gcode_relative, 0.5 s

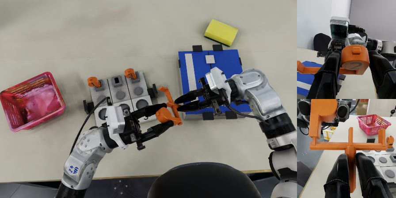R 286 -30 172, -20 97 -16, 98 20 -3, 14. L 246 15 218, 26 -92 30, -96 -23 12, 30. Camera 76 54 682, 41 -2 -91, -4 -100 0

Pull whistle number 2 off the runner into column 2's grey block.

T1 G91 G1 X-0.4 Y0.6 Z0.2 A0.1 B0.0 C0.1 S0.0
T2 G91 G1 X-1.9 Y11.8 Z11.1 A0.2 B0.1 C0.3 S0.0
